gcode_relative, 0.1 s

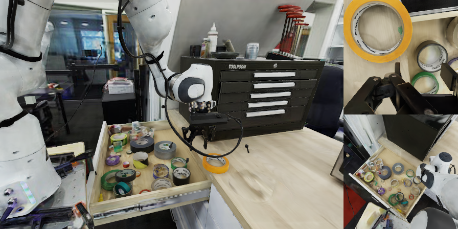R 571 -46 59, 3 -2 -100, -94 35 -3, 56. Camera 177 -537 448, 44 82 -36, 88 -47 2

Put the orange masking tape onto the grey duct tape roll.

G91 G1 X2.5 Y-14.4 Z-0.2 A0.1 B-0.1 C0.1 S56.4
